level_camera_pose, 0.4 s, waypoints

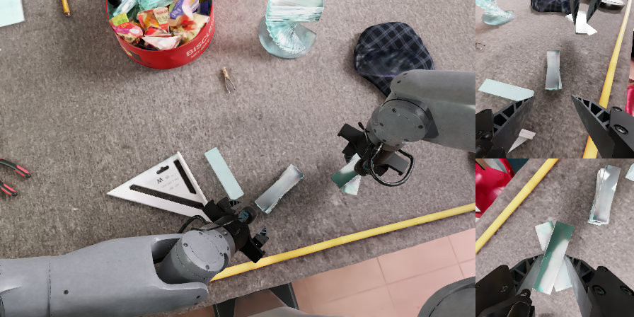R 250 887 197, -12 98 -17, -82 0 57, 34. L 25 895 90, 41 81 41, 72 0 -70, 64. Camera 945, 0 97 23, 100 0 0
R562722299488598483418500557034 L506724273541581541572500430064

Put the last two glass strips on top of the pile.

R536722296485598485430500571000 L506724273541581542572500430065
